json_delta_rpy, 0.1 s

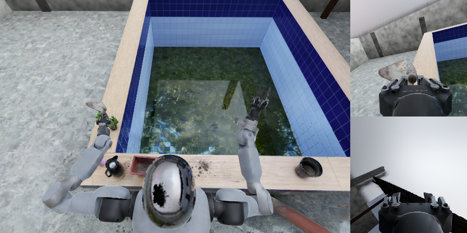R 592 -501 580, 67 -35 65, -73 -16 67, 58. L 648 517 250, 93 28 -24, 22 -94 -24, 22. Camera -112 -18 1330, 56 1 -83, 2 -100 -1

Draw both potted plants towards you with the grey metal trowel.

{"left": {"position": {"x": -13.5, "y": 0.1, "z": -3.6}, "rotation": {"roll": 3.1, "pitch": 2.2, "yaw": -0.8}, "grip": 0.00}}
